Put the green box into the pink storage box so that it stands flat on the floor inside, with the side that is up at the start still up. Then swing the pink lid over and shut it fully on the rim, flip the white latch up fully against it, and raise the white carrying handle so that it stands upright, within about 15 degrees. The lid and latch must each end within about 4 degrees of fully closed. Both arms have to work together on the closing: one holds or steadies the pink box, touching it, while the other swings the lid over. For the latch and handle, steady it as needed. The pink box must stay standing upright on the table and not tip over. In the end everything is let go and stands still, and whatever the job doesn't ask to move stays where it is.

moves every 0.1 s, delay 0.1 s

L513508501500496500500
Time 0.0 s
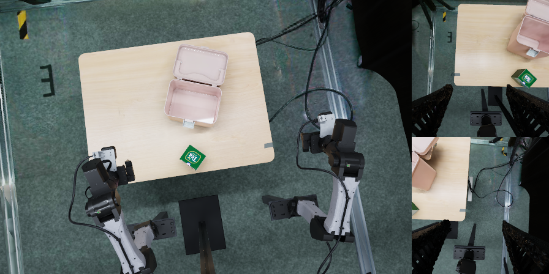C583 R603791287493589545598498518094 L429790258492587548599500515094

L525515503500491500500
L531516504501489500500
L528510504504484500500
L525507505506479501500
L519505505506480501500
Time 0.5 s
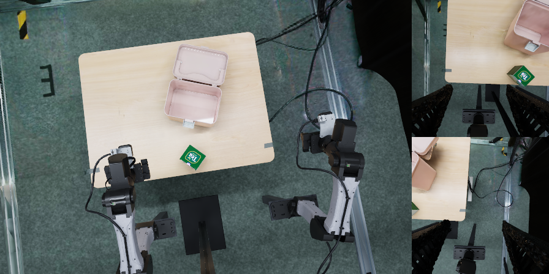C583 R603791287493589545598498518094 L443799259490590542598502520094

L521507506506480501500
L521509507507478500500
L526513507506478500500
L528516508505477500500
L528517510504476500500
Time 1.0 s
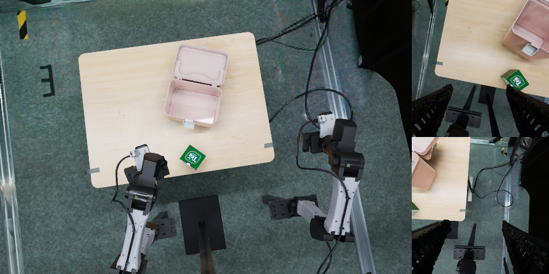C583 R603791287493589545598498518094 L457805260482590541594503535094

L528520510504476500500
L518514507504480500500
L517514506504479500500
L521515506504479500500
L528519506503478501500
